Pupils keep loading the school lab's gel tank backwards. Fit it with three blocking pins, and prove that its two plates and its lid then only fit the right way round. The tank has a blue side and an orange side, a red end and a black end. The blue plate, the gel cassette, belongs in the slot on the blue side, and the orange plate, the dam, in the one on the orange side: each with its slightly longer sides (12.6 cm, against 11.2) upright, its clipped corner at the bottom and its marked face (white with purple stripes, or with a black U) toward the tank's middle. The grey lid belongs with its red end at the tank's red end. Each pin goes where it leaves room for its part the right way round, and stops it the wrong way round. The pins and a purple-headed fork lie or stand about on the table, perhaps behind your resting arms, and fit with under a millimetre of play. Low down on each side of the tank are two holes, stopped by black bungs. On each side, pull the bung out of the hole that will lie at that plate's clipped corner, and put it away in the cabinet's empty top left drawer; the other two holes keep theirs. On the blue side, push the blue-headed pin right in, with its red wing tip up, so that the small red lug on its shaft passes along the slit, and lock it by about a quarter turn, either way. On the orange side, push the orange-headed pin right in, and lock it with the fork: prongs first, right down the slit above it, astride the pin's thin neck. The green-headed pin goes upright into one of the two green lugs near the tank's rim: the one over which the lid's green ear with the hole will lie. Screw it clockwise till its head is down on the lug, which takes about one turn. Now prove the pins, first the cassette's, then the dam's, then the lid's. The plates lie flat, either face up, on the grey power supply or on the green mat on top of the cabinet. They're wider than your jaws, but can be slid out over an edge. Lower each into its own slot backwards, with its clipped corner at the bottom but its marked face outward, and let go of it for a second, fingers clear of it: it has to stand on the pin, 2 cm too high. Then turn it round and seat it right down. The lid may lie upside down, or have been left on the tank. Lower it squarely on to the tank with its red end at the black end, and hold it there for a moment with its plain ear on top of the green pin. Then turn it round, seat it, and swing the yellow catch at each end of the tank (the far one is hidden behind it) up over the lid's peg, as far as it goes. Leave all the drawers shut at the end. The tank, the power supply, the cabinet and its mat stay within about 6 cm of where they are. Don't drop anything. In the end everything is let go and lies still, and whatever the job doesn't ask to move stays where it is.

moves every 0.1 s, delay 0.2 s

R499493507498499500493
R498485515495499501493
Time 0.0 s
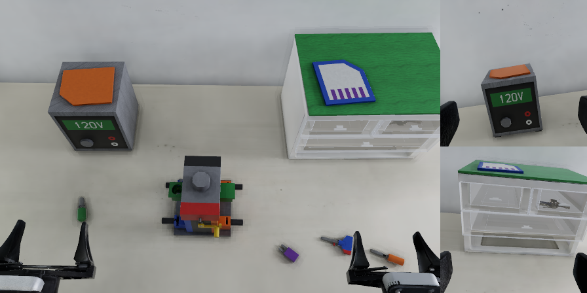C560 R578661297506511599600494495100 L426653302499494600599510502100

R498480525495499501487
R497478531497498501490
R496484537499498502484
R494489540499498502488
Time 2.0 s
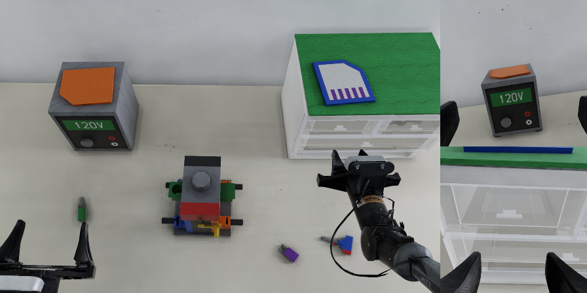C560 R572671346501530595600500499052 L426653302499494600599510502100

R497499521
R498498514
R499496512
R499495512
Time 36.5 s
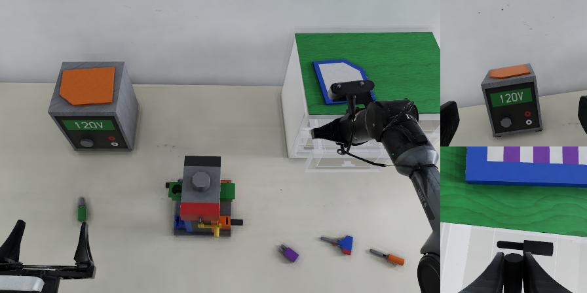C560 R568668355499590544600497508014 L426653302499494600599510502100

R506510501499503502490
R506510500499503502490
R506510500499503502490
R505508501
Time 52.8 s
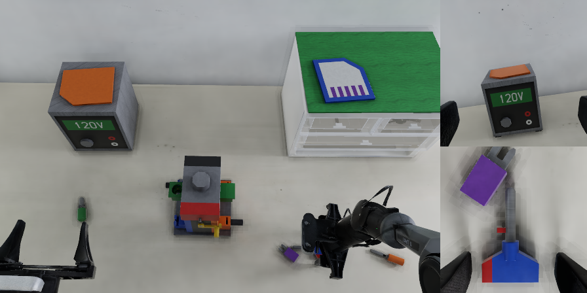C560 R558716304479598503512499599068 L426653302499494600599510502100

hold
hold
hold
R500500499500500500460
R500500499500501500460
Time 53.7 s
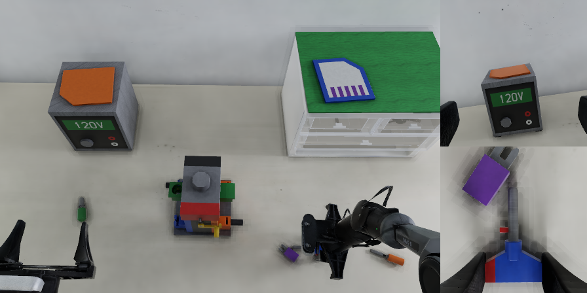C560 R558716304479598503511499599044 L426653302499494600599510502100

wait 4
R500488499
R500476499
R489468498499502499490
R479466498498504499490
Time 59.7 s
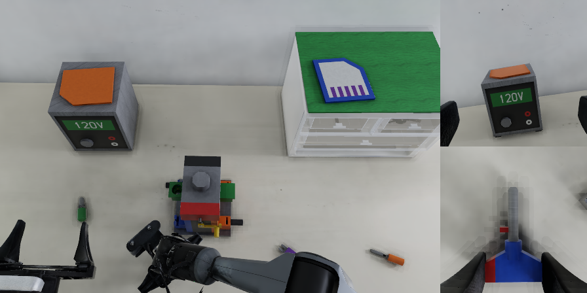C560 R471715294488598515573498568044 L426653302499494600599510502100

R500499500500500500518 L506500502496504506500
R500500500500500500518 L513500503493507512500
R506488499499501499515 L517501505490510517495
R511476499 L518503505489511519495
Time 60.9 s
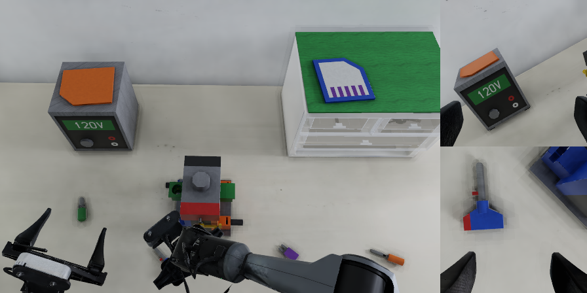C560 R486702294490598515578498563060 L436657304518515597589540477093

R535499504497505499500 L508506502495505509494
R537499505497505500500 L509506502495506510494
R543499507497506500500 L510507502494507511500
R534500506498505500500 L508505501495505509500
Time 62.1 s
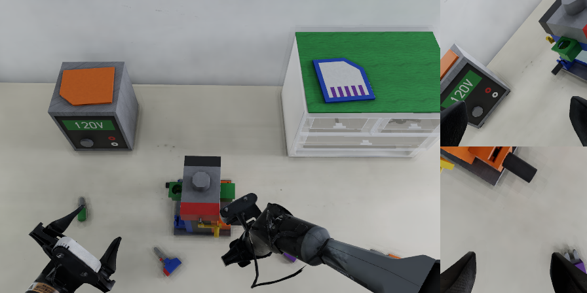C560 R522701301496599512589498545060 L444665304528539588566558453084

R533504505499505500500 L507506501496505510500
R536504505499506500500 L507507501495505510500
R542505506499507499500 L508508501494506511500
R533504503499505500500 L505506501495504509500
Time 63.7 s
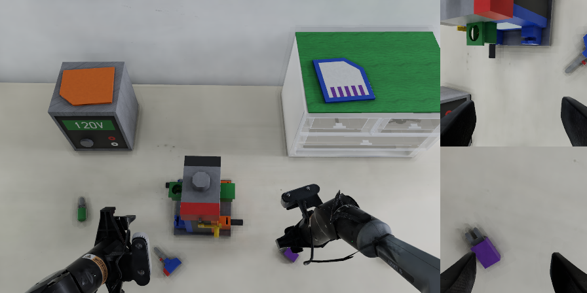C560 R549703306499599511596498529060 L456680302521578559502560420071

L513517495493511521500
L512517494493511521500
L512517493493511521500
L512516492494511521500
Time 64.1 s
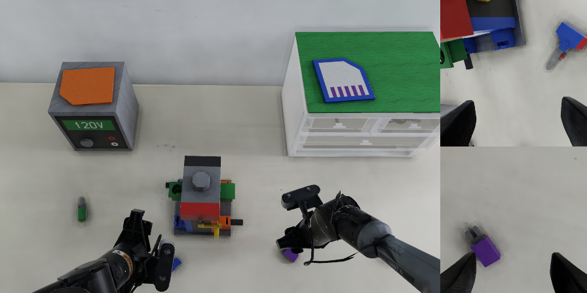C560 R549703306498599511596498529060 L460686300511586551482552416071

L513517492494511521500
L512518492494511522500
L511518491494511522500
L511518491494511522500
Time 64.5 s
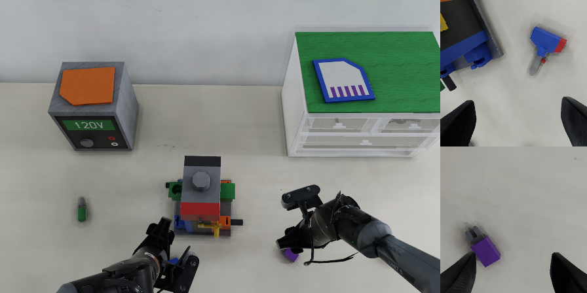C560 R549703306498599511596498529060 L465692297497590543461539417071

L511518490495511522500
L510519490495511521500
L508518491495509519500
L505515493496508516500
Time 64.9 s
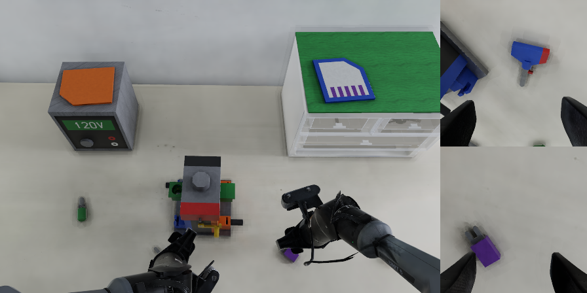C560 R549703306498599511596498529060 L470699294480590539441521422071

L502508495498505511500
L500507496498503508500
L499507497499502507500
L498508498499502507500
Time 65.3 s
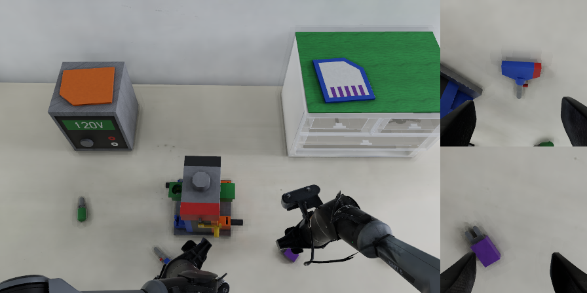C560 R549703306498599511596498529060 L472703293472588538434511426071

L498508498499503507500
L498507499499503507500
L499507499499503507500
L499505500499503506500
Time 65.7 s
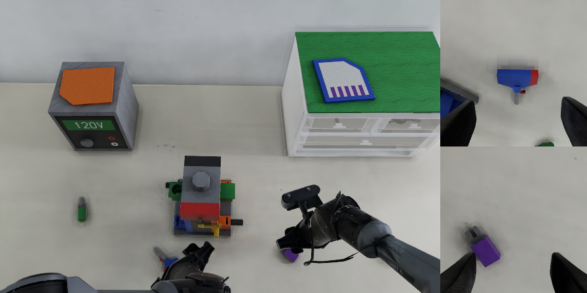C560 R549703306498599511596498529060 L472706292468587537432506427071

L499502500500502505500
L498500500500502504500
L498499500501501503500
L497498500501501503500
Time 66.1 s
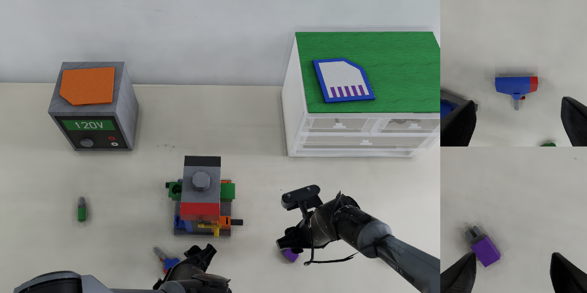C560 R549703306498599511596498529060 L472708292466587537431504428071

L497498500501501503500
L498499501
hold
hold
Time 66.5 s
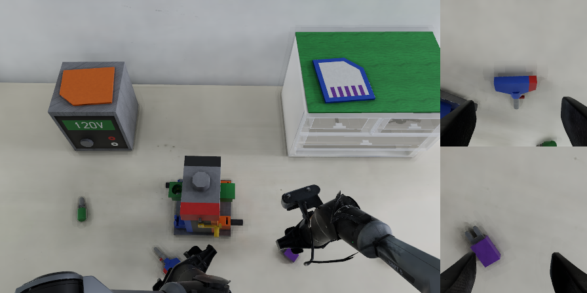C560 R549703306498599511596498529060 L472707292465586537430503428071

hold
hold
L497506503499499500500
L495512507
L495512506
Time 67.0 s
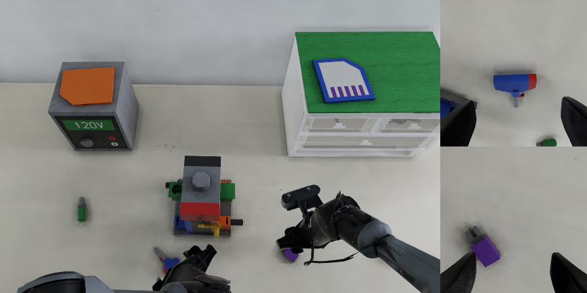C560 R549703306498599511596498529060 L472707292464585538430502429071

L495514506
L494514505
L494515505499499498500
L495511503
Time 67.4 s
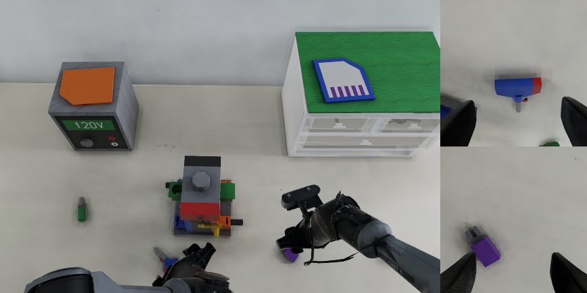C560 R549703306498599511596498529060 L471711294464585538430502429071

L495509502
L495509502
L494511502
L494511502
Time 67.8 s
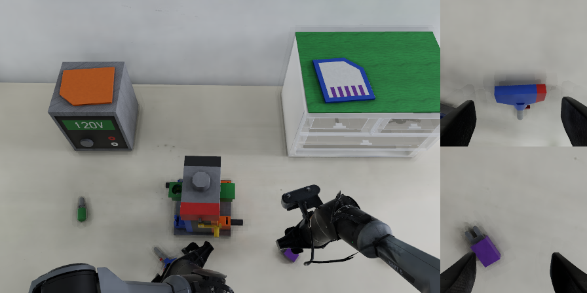C560 R549703306498599511596498529060 L470713296465586537430502429071

L494511502
L495508501
L496506500
L497504500
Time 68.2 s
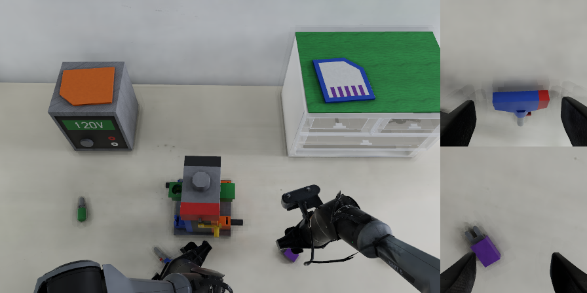C560 R549703306498599511596498529060 L469716297465586537430502429071

L497504499
L497503499
L497503499
L497503499
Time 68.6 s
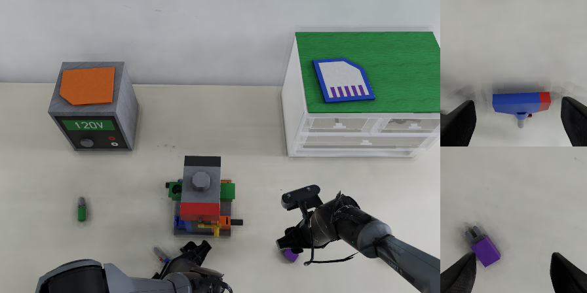C560 R549703306498599511596498529060 L469716297465586537430502429071

L498502500
L499501500
L500500500500500500460
L500500500500500500460
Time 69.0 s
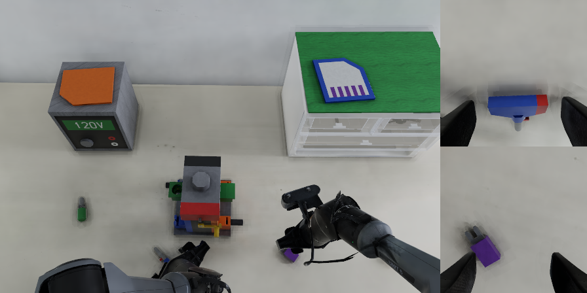C560 R549703306498599511596498529060 L468717297465586536431502428071

L500500500500500500460
L500500500500500500460
L500500500500500500460
L500500500500500500460
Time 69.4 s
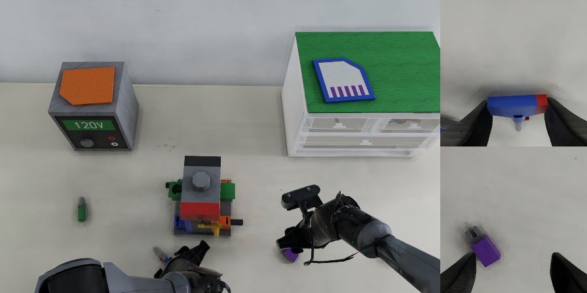C560 R549703306498599511596498529060 L468717297465586537431502428043

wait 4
L500488499
L500476499
L495472498499494501490
L491472496498488501490
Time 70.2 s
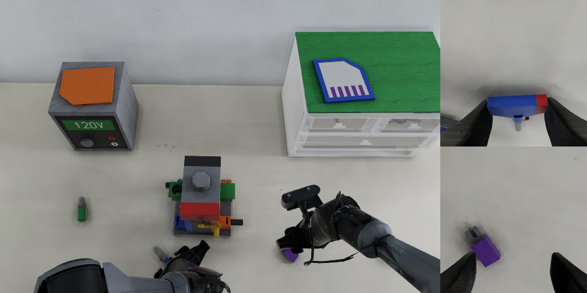C560 R549703306498599511596498529060 L468715297465586537430503428043

L488481495497481500490
L486489493497478500490
L486495492497476500490
L486497492497475500490
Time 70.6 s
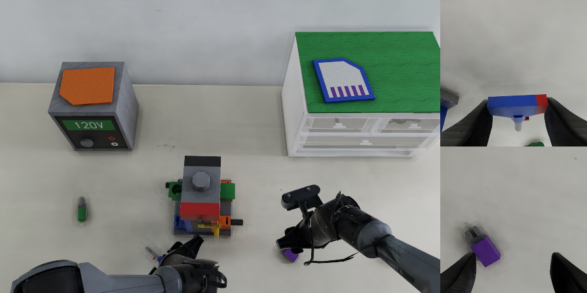C560 R549703306498599511596498529060 L464709295459587528443500418043

L487499492497475500490
L487500491497475500490
L488501491496475501490
L488502491496475501490
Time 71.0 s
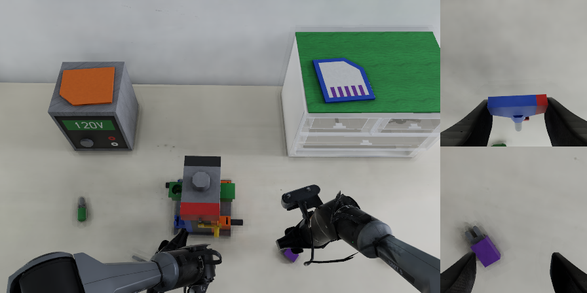C560 R549703306498599511596498529060 L458709292453587514467497406043

L489502491496475501490
L489502490497475500490
L490501490497475500490
L490501490497474501490
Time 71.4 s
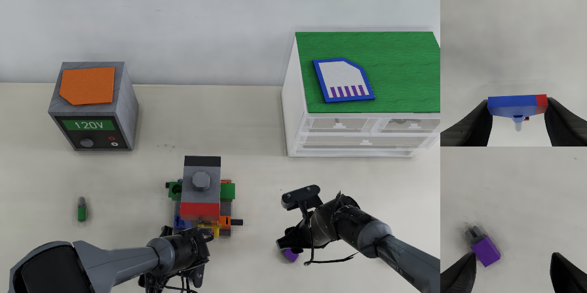C560 R549703306498599511596498529060 L453711288451587498494494400043

L490501490496475502490
L490501489496475502490
L491500490497475501490
L492500490497475500490
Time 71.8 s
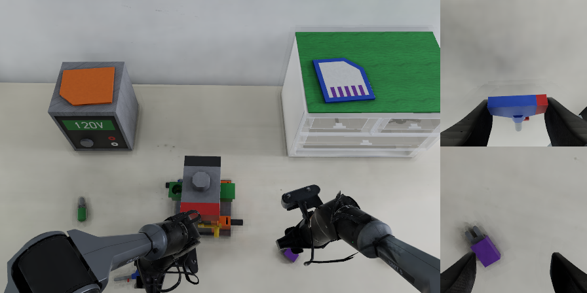C560 R549703306498599511596498529060 L450712285453587482521492403043

L493499490497475500490
L494498490497475500490
L496498492497475500490
L497497493498475500490
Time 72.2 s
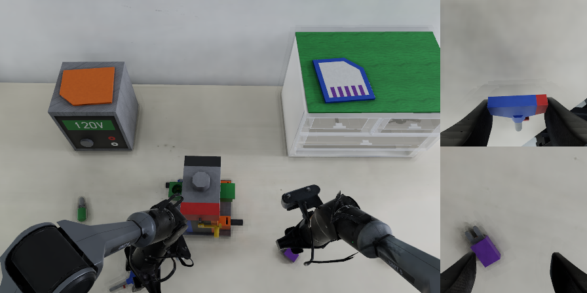C560 R549703306498599511596498529060 L448712283461587469547491412043

L499497495498475500490
L500497496498475500490
L501497498498475500490
L502496500498475500490
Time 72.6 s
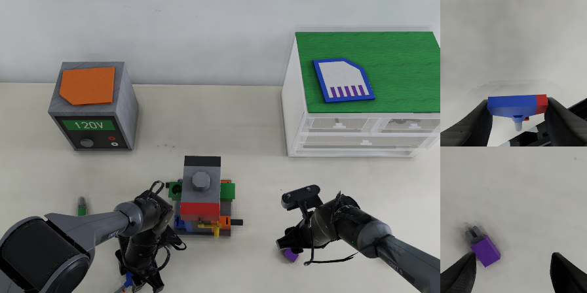C560 R549703306498599511596498529060 L447712281471587459570490429043

L503496502498475500490
L504497503498475500490
L505497506498475499490
L506497508498475499490
